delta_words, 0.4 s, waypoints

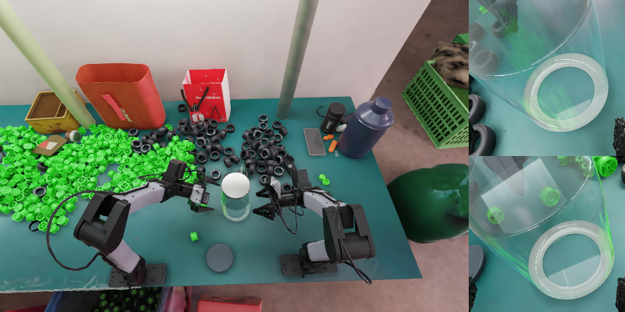R 82 897 357, -93 37 3, 19 42 89, 94. L -86 893 380, 88 47 -4, -24 38 -89, 93. Camera 990, -1 84 54, 100 1 0

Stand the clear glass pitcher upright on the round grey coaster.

R left 4 up 11 near 5 ccw 1 tipleft 3 L right 5 up 8 away 3 tipaway 1 cw 1 tipright 2 open 1
